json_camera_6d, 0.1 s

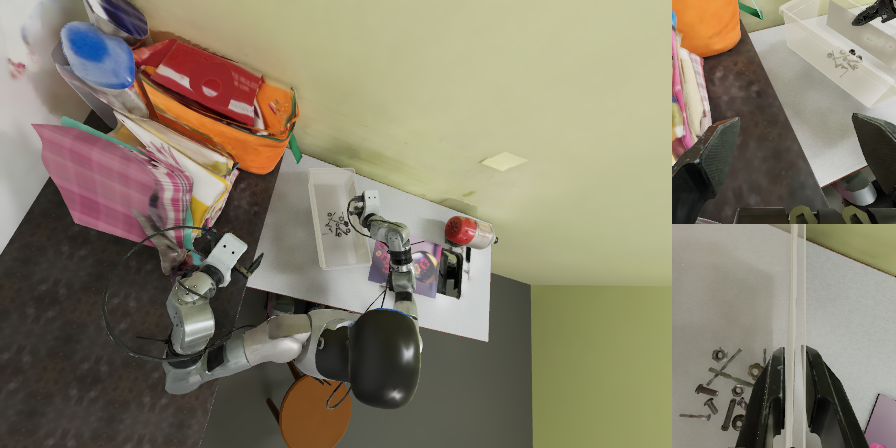R 73 -56 860, -33 -42 85, 94 -10 32, 10. L -216 50 585, 27 -46 84, 79 61 8, 82. Camera 864, 31 -22 -93
{"right": {"position": [0.073, -0.056, 0.860], "rotation": [0.052, -0.902, -0.429, 0.943, -0.096, 0.317], "gripper": 0.010}, "left": {"position": [-0.216, 0.050, 0.585], "rotation": [0.552, -0.645, -0.529, 0.789, 0.610, 0.079], "gripper": 0.082}}

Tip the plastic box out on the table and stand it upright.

{"right": {"position": [0.074, -0.060, 0.856], "rotation": [0.019, -0.893, -0.449, 0.950, -0.124, 0.287], "gripper": 0.000}, "left": {"position": [-0.216, 0.050, 0.585], "rotation": [0.552, -0.645, -0.529, 0.789, 0.610, 0.080], "gripper": 0.082}}
